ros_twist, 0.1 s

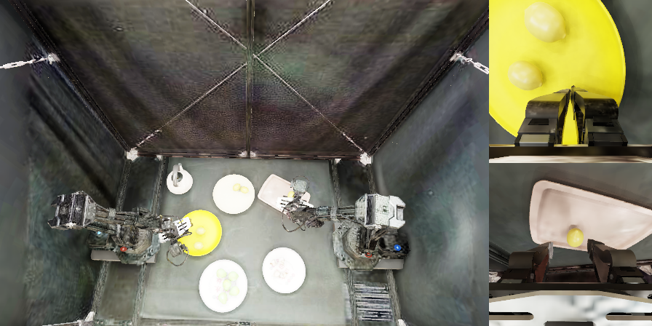R 177 -203 70, 55 -12 -82, 22 98 0, 50. L 38 263 16, 6 -34 -94, -41 85 -34, 0. Camera -233 1 1252, 45 1 -89, 3 -100 0

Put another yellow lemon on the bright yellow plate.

right_twist: {linear: {x: 0.003, y: -0.006, z: 0.002}, angular: {x: 0.00, y: -0.05, z: 0.04}}
right_gripper: {position: 0.050}
left_twist: {linear: {x: 0.000, y: 0.001, z: 0.003}, angular: {x: -0.05, y: -0.01, z: 0.02}}
left_gripper: {position: 0.000}
